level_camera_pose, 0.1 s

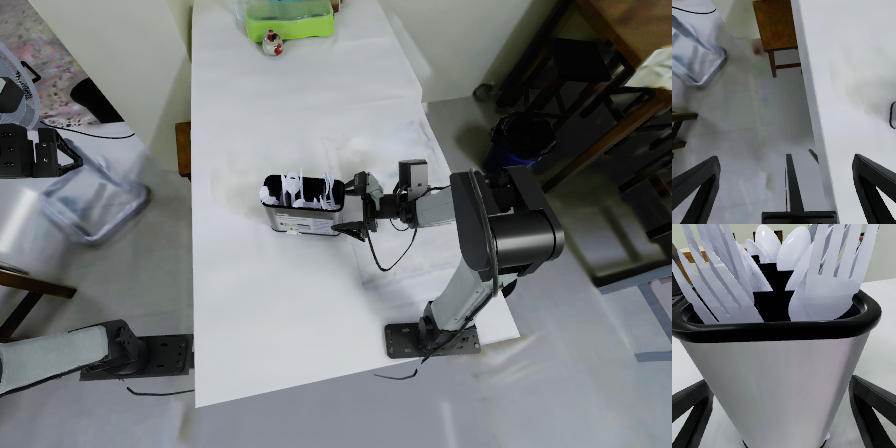R 24 632 342, -97 22 6, 6 3 100, 98. L -447 401 293, -2 88 47, 100 -1 6, 98. Camera 705, 3 90 43, 100 -3 0
R506658336403522506506503600098 L388600323498588547600499506098

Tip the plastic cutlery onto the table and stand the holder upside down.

R504658336402519507507502600098
